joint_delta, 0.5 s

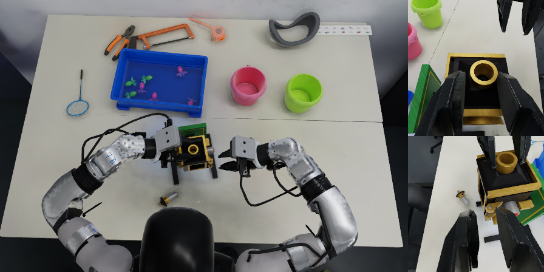R joints -90 -85 79 -7 69 9 60, 263 -82 255, -2 83 -56, 100 2 0, 24. L joints -72 62 -45 -15 -66 39 -35, 294 0 252, 16 -85 -49, -98 -18 0, 30. Camera 24 -32 1079, 35 0 -94, 2 -100 1

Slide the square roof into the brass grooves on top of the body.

R500500500500500500500501 L490489494522516496490499
